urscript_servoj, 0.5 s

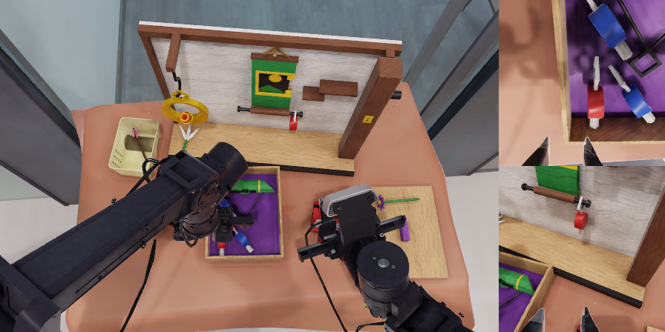R joints 38 73 20 30 21 7, 316 -139 154, 88 24 -41, 27 -96 1, 25. L joints -38 115 83 -60 0 -37, 284 75 79, -7 2 -100, -2 -100 -2, 21. Camera 126 -3 813, 37 0 -93, -3 -100 -1
servoj([0.6642, 1.2705, 0.3441, 0.5308, 0.3590, 0.1275]) # right
rq_move(178) # right
servoj([-0.6571, 2.0009, 1.4537, -1.0431, 0.0072, -0.6479]) # left
rq_move(191) # left

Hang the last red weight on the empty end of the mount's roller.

servoj([0.6642, 1.2689, 0.3441, 0.5176, 0.3578, 0.1265]) # right
rq_move(175) # right
servoj([-0.6886, 2.0502, 1.4615, -0.9846, 0.0168, -0.6849]) # left
rq_move(189) # left
